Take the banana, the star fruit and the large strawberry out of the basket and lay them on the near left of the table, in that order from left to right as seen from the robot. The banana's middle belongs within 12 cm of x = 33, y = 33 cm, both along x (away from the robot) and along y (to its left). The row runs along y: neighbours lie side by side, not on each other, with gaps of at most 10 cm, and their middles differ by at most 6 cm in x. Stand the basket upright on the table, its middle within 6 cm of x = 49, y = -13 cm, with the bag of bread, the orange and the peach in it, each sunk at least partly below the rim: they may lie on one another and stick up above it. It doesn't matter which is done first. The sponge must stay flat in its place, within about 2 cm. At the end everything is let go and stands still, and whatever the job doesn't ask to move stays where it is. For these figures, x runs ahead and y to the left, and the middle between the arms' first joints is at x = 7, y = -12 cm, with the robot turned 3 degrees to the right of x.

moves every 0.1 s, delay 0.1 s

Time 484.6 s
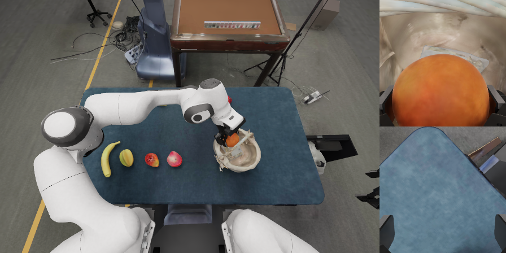C566 R638635254500600500432500427085e548558176 L551682307540586467427508433070e413614292

L523516486494500492490
L523516486494500492490
L522515488494500492490e509521505
L521515488495500493490e509518505
L517510491496501494490
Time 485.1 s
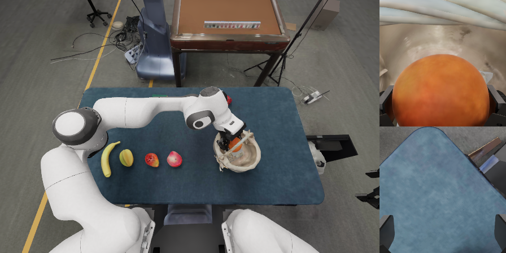C566 R638635254500600500432500427085e548558176 L555688303545582464428509431070e414618293

L514505493497502495490
L512500496497502496490
L511498497497502496490
L510498498497502496514
L510498498497502496513
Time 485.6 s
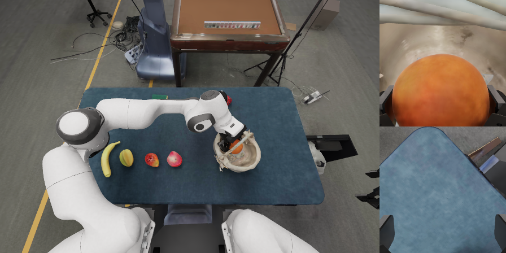C566 R638635254500600500432500427085e548558176 L556689302545582464428509431070e415619294

L510498498497501496513
L509499499497501496508
L507499501498500497500
L504499502e503500501
L501499502e502497500
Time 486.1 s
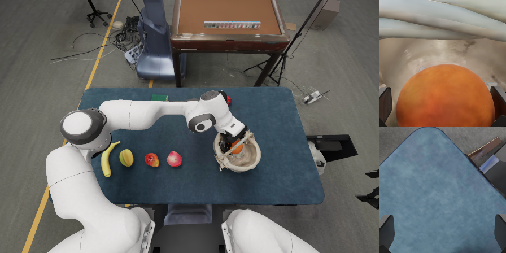C566 R638635254500600500432500427085e548558176 L559689301548579461427510432083e415622294

L499499502
L498500501
L497500500
L497501500
L497501500
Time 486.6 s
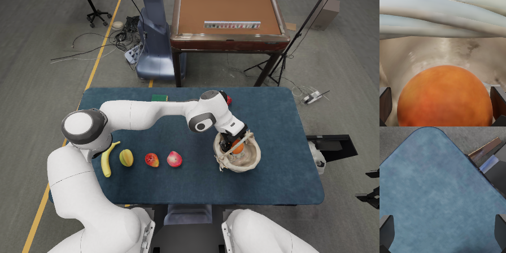C566 R638635254500600500432500427085e548558176 L559689301549578460428510432083e416622294

L497501500
L497501500
L497501500
L497501500
L497501500
L498501499
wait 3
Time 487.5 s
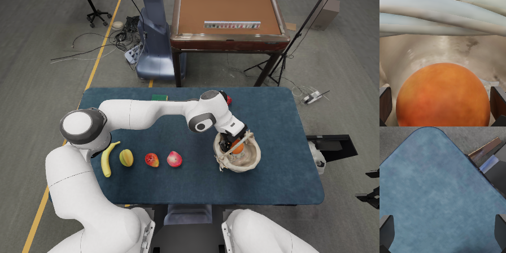C566 R638635254500600500432500427085e548558176 L559689301548579461427510432083e416620294

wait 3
L497494504501500501500
L494489508502500502500
L487478515504500505500
L480468522506500507500
R493502501 L473460528507500509500
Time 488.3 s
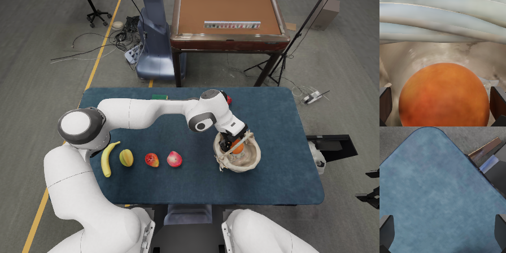C566 R638635254500600500432500427085e547558176 L558686303547580463427511432083e415617293

R486503503 L470456531508500510500
R467507507 L470457530508499511500
R449509511 L472459527508499511500
R427512515 L467466520506498510500
R410512517504501500500 L461471514504496510500
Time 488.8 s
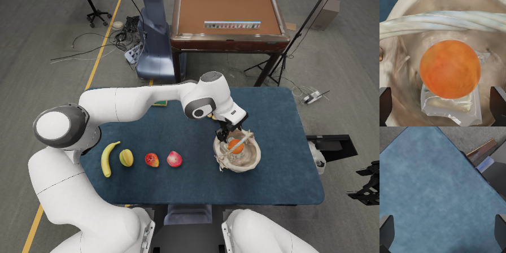C566 R630639257500600496432497426085e545560174 L550670312538588471426511434083e411605289

R401513518505501500500 L443476506502492511500
R397513518506501499500 L427479500501489511500
R397513518506500499500 L412481492501486511500
R397514518506500500500 L402483487501485512500
R399515518505500500500 L398484484501484512500
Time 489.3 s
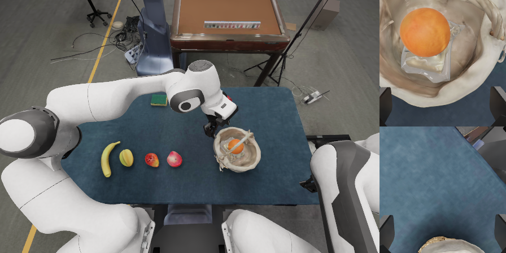C566 R600644264500600495432497427085e537567165 L532663313531592476431505427083e401597281

R400515517505500501500 L398484482501483512500
R402515517504500501500 L400484482501483511500e439476424
R403515517504500501500 L402483483502483511500e445479419
R404515518504500501500 L402483484503482511500
R405515519504500501500 L402483485503482511500
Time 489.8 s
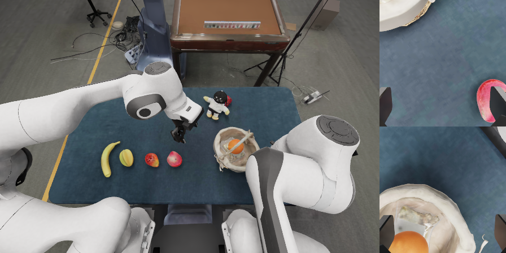C566 R561651272501600497432499427085e542573157 L493658307523596481448496415083e378589255

R405516519503500502500 L404481485504482511500
R404518520 L405480485504482510500e468500409
R403519521 L406478485504482508500e474506408
R400518523498501503500 L406477484505482507500
R397519524497501504500 L406477484505483507500
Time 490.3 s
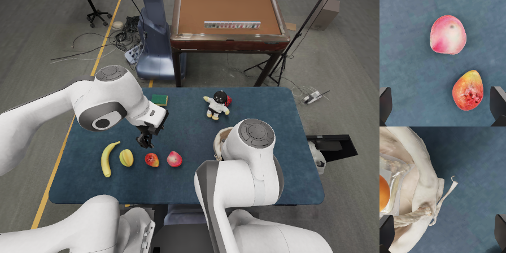C566 R533658278503600503432505426085e547569160 L461654302513598487466492406083e367586228

R395520524496501504500 L406476483506484505500
R394524523496501505500 L407475483507485504500
R394526522496501505500 L406475484508485504500e497533415
R402529521495501506500 L409476486509485504500e502532421
R412530522495501505500 L413477487510486505500
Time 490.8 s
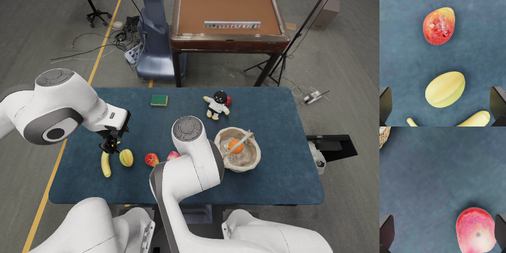C566 R499667285504600504433505426085e544555184 L429649297506599489487490401083e367588200

R435533520496501504500 L424480488510488505500
R452536517497502504500 L434481490509490505500
R470532511497502503500 L450483492508493504500e503525465
R481527507497501503500 L460484495507495504500e501522474
R487515504498501502500 L471485497506497503500
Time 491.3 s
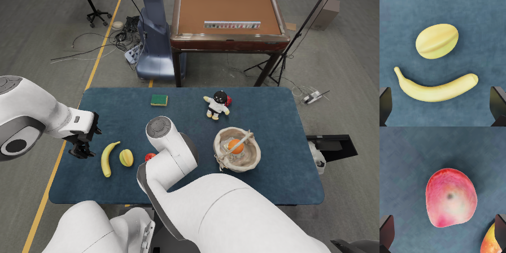C566 R480681290502600501433502426085e541550213 L406646293503600495502495400083e370591182

R489505504 L477486498506498503500
R491499504 L481486499505499503500
R492496504 L481486499505499503500
R493496503 L481486499505499503500
R495497503 L481486499505499503500
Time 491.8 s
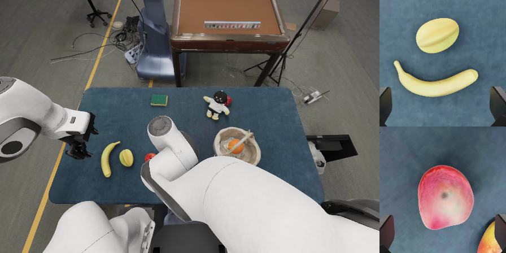C566 R479683290500600499432500426085e543550221 L404646293501600495503495400083e371592180

R496498502 L485487499505499501500
R497499502 L491491499504499499500
L496495499503500498500
hold
hold
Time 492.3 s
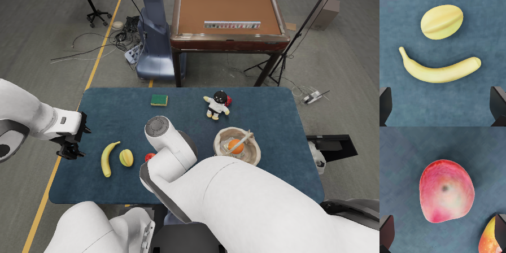C566 R478682291501600501432501427085e543550221 L400642292500600499504499400083e370595179

L502502500
L502503500
L502503500
L502503500
L501503501
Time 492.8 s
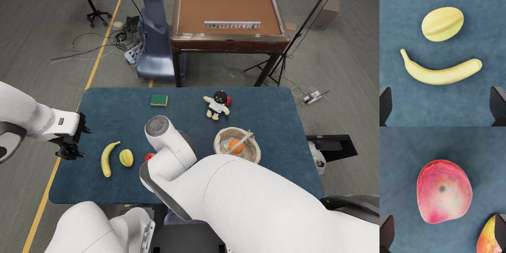C566 R477682290500600500432500427085e543550222 L400642292501600500504500400083e370597178

L501502501
L500501502
L500501502
L499500502
L499500502
L499500502
L500500502
L500500502
L500500502
L500500502
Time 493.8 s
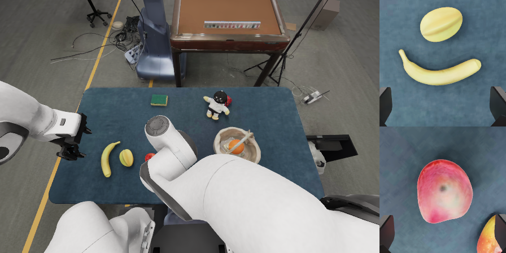C566 R478682291500600500432500427085e543550222 L401643292500600500503500400083e370597178

L500500502
hold
hold
hold
hold
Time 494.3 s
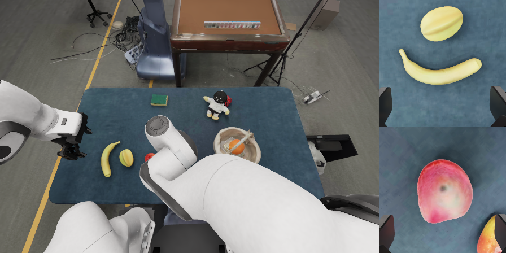C566 R478682291500600500432500427085e543550223 L400643292500600500504500400083e370596178

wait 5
R501506499
R501513498
R501528497
R500542494
R498553491496501504500
R496558488494501506500
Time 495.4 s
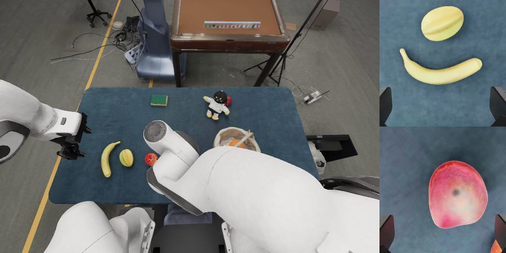C566 R480687293505600506433508426085e545551229 L400643292500600500504500400083e370596178

R494555487493501506500
R493548487494501504500
R491536489496501503500e488517532
R492526493e483512517
R491513498
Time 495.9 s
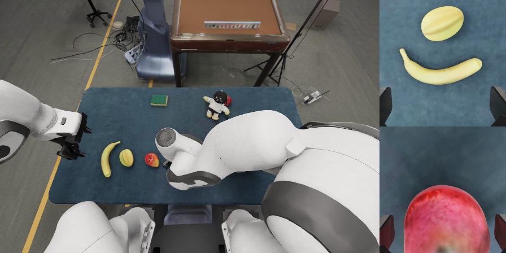C566 R481705290501600500432500427085e549558251 L400643292500600500504500400083e370596178

R491504499
R491499500
R492498501
R493498501
R494498501
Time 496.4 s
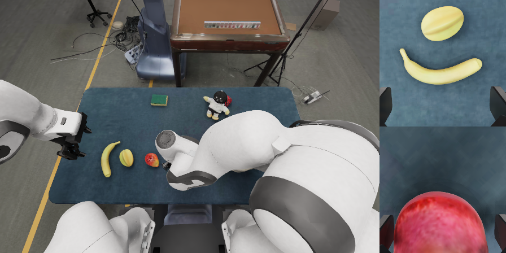C566 R480708289501600500432500427085e545559252 L400643292500600500504500400083e370596178

R494499500
R496499500
R498499499
hold
hold
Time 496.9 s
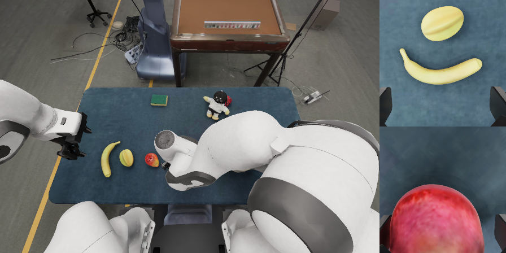C566 R479707289500600500432500427085e545559252 L400643292500600500504500400083e370596178

R500500500499500500460
R500500500499500500460
R500500500499500500460
R501500500499500500460e494498494
R501500499499500500460e494498494
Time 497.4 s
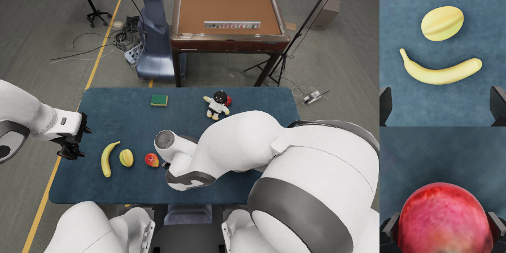C566 R478707290500600500432500427067e545559252 L400643292500600500504500400083e370596178

R501500499500499500460
R501501498500498500460
R502501498
R502501498
R502500498
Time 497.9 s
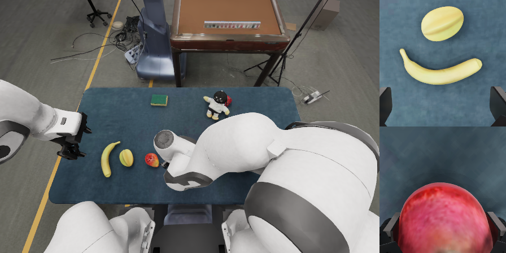C566 R478707290500600500431500428066e544559251 L400643292500600500504500400083e370596178

R502500498
R502500498
R501493499
R501486499500499500490
R501468499
R501450500
R512435499502499498490
R524428499503499497490
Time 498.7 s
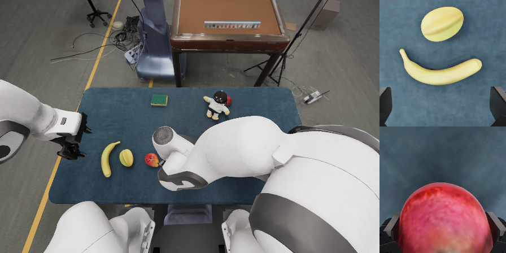C566 R475701289497600496429495429066e544557245 L401643292500600500504500400083e370596178

R550434491503501496490
R572444483503503496490
R590455476503504495490e513495369
R598461473502505496490e520506375
R596463470501506497490
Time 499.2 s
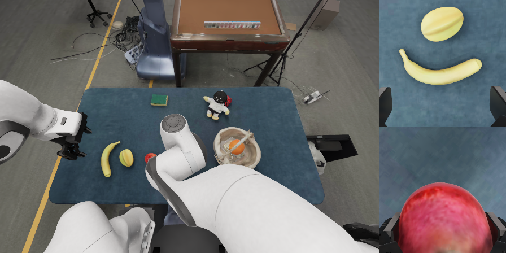C566 R492679285498600493425493434066e547550209 L401643292500600500504499400083e370596178

R591463467500506499490
R588464467500507500490
R586465466500507501490
R586471471501507500490
R588477477503508498490
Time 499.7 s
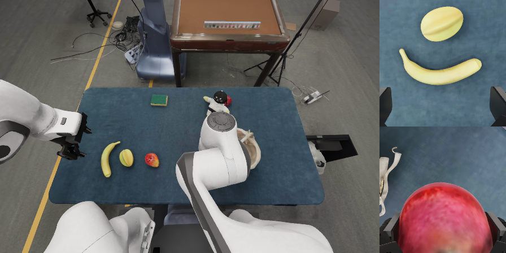C566 R522666276496599488419489443066e553556179 L400643292500600499504499400083e370596178

R592486489505508493490
R593493498506509491490
R587503508506508492490
R580509516505506494490
R566515521505503496490
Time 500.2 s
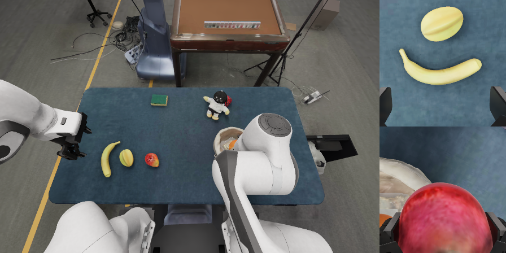C566 R548661277499600494413496452066e551564166 L400643292500600499504499400083e370596178

R554518524503501497490
R539519519501499498490
R530518515
R521514508498498498490
R516508504497498498490
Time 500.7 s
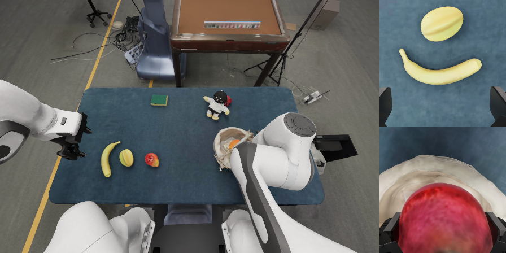C566 R562666285499600501411499455066e547560173 L400643292500600499504499400083e370596178

R513504502498497498490
R513502501498497497490
R513502501498497497490e492497508
R513502500498498497490
R511502500498498498490
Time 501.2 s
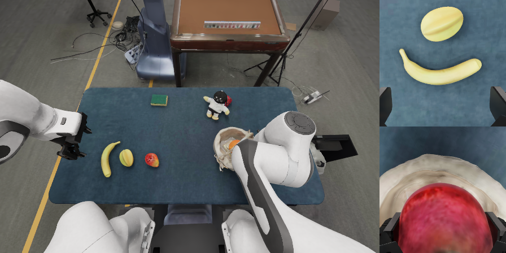C566 R564666285499600500411499454066e547558176 L400643292500600500504500400083e370596178

R507502500
R502502500
hold
hold
hold
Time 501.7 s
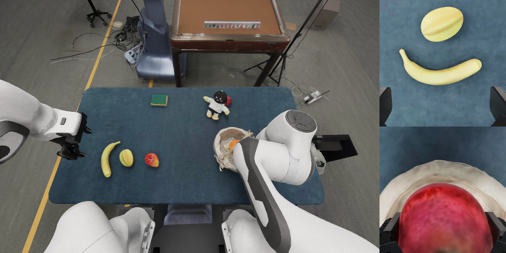C566 R566667285501600498412500453066e546557178 L401643292500600500504500400083e370596178

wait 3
R500502500
R499505500
R499508500
R499511500
R499513500
R499515499
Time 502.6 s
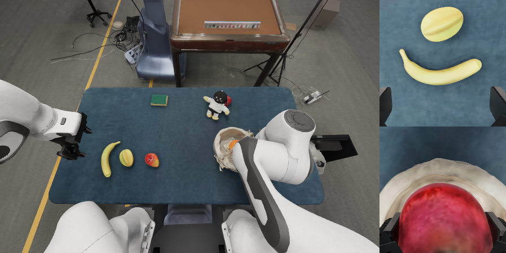C566 R566668286501600498412500452066e546556180 L401643292500600500504500400083e370596178

R498515499
R498516499
R498516498
R497516498
R497516498
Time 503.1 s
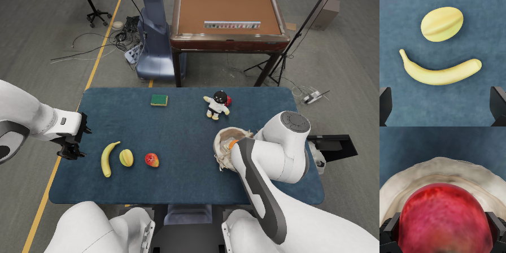C566 R566671286501600498412500452066e546555183 L401643292500600500504500400083e370596178

R497515498
R497514498
R497514498
R496514498
R496515498501502500490
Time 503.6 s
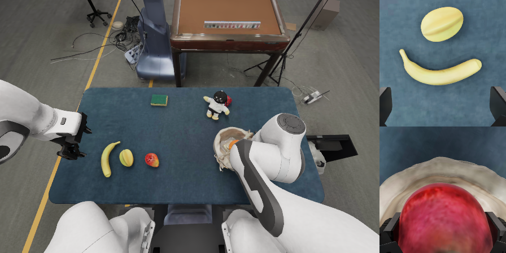C566 R566675287501600498413500452066e547554186 L401643292500600500504500400083e370596178

R496515498
R496516498501503501490
R496516498501503501490
R496513498501504501490e497498509
R496513498501504501490e497498509
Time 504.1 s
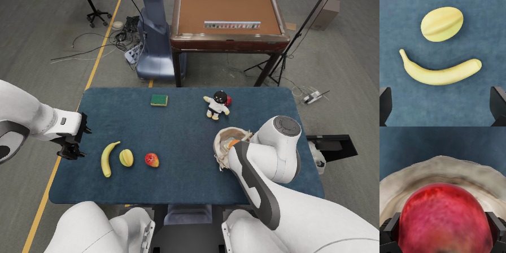C566 R566679287502600498413501451066e548552189 L401643292500600500504500400083e370596178

R495513498501504501490
R495514499501504502490
R495515498501504502490
R495516498501504502490
R495516498501504502490
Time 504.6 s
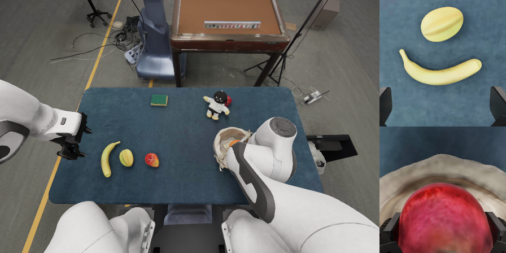C566 R566682287503600498413501450066e548551194 L401643292500600500504500400083e370596178

R495516498501504502490
R495512498501504502490
R495509498501504502490
R495507498501504502490
R495505498501504502490
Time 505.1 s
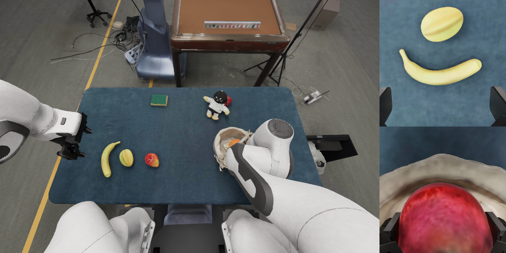C566 R566685287503600498413501450066e549550197 L401643292500600500504500400083e370596178

R495505498501504502490
R496504498501503501490
R497504498
R498502498
hold
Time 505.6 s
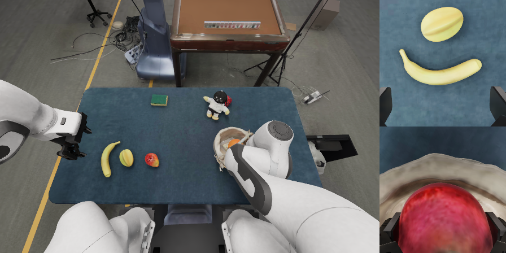C566 R564686287501600499412501453066e548550197 L401643292500600500504500400083e370596178

hold
hold
hold
R500499501500500500514
R500499501500500500513
R500499501500500500513
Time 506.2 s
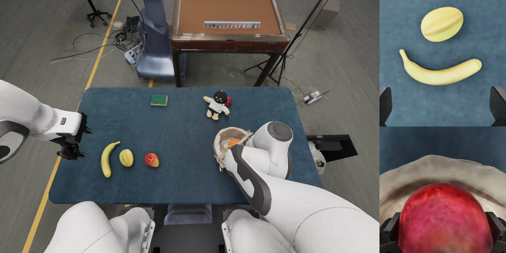C566 R564686287501600499411501453070e548550197 L401643292500600500504500400083e370596178

R500499501500500500509
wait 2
R500492500
R500485499
R501468498500499500500
R503452497500498500500
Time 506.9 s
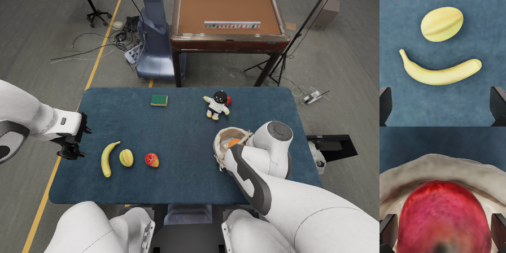C566 R564685287501600498412500453079e548551195 L401643292500600500504500400083e370596178

R505433497501494500500
R507421497503490499500
R506426499503477499471
R505436501503467498471
R501453504502454498472
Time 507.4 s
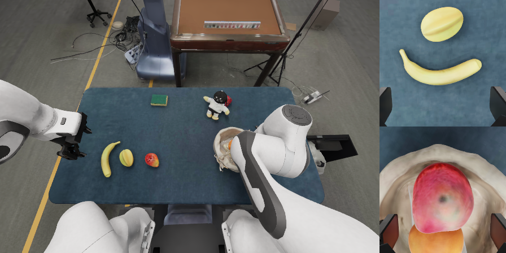C566 R564663289499600499419498441064e547555182 L401643292500600500504500400083e370596178

R498465507501445499486
R496472510500439499500
R496474512499437499500
R496475514499436498500
R497476516498435498500
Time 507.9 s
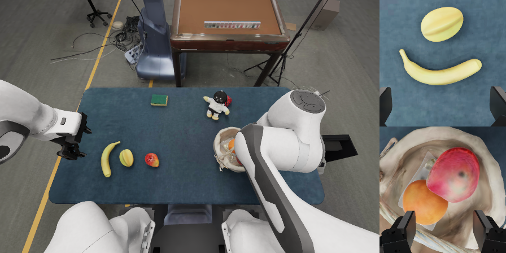C566 R561653294499600502471502404050e552556178 L401643292500600500504500400083e370596178

R498478517498438498500
R499479516497442498500
R501482514497450497500
R502484512498457497500
R504488509498467497500
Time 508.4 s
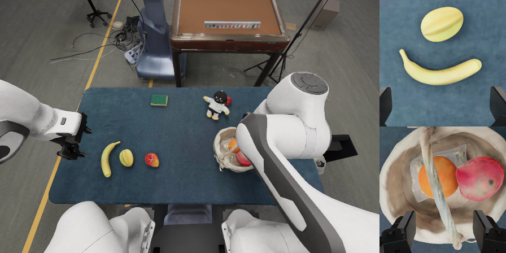C566 R557646300497600502541503409050e561554182 L401643292500600500504500400083e370596178

R506490505498474497500
R508493502498483497500
R509495500498489497500
R509496498498493497500
R510496498498495497500
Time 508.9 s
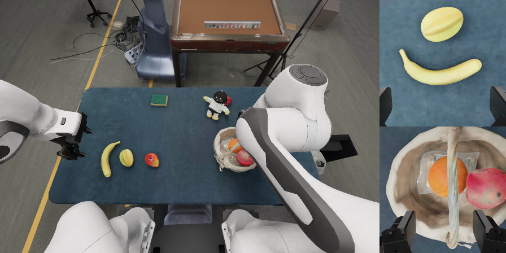C566 R555644302497600502561504421050e564553184 L401643292500600500504500400083e370596178

R510496498498495497500
R508496499498497498500
R505497499
R502499500
hold
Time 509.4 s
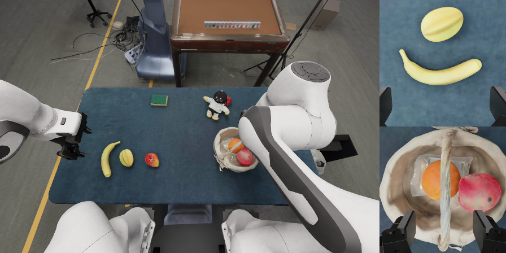C566 R558643302499600500564501423050e565553185 L401643292500600500504500400083e370596178

hold
hold
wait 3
R500507500
R500514500
R500529500
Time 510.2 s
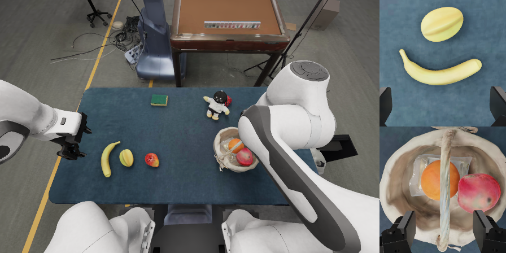C566 R558643302499600499564500423050e565553186 L401643292500600500504500400083e370596178

R500544500
R500550499501501499486
R501551498501501499486
R501541497501501500487
R501532498
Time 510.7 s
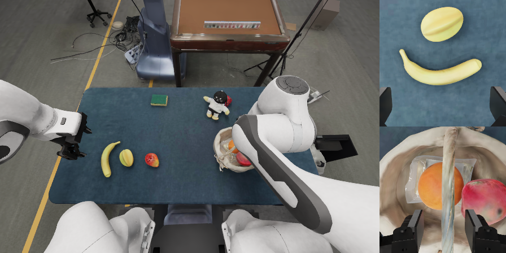C566 R557658302500600499564499424036e564551191 L401643292500600500504500400083e370596178

R502519498
R502511499
R502505499
R502504499
R502503498
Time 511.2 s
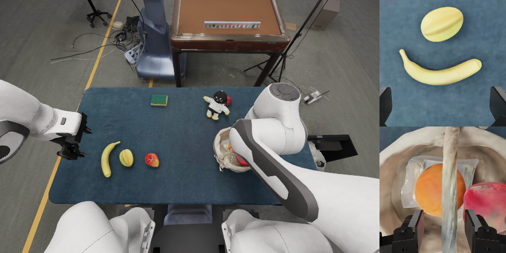C566 R557662302500600498564498423036e564550195 L401643292500600500504500400083e370596178

R502503498
R502503497
R501502497
R501501497
R501499498
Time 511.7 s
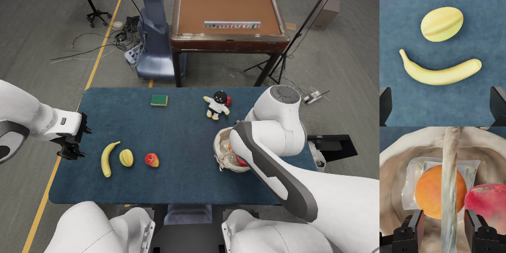C566 R558663302500600499564500423036e564550194 L401643292500600500504500400083e370596178

R501497499
R501497499
R501497499
R501497499
R500497498
R500498498
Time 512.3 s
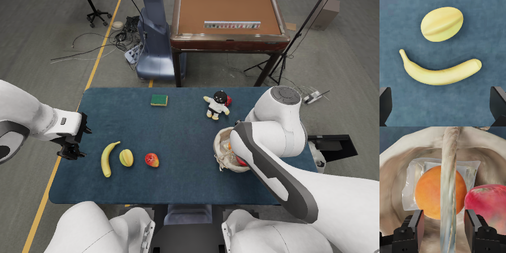C566 R558663302500600500564501423036e564550194 L401643292500600500504500400083e370596178

R499499498
hold
hold
R500501499499500499464
R500500499499500499464
